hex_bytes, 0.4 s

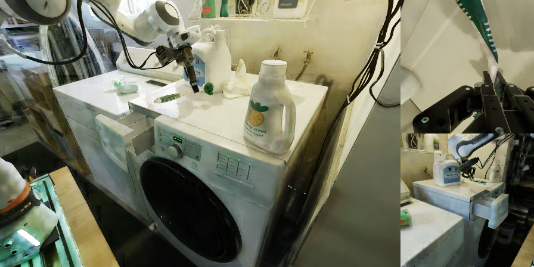R -28 292 752, 30 82 -48, -8 52 85, 11. Camera 352, -2 56 83, 100 3 0

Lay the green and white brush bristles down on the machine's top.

84A81F6FC4AF8D48D7FFF
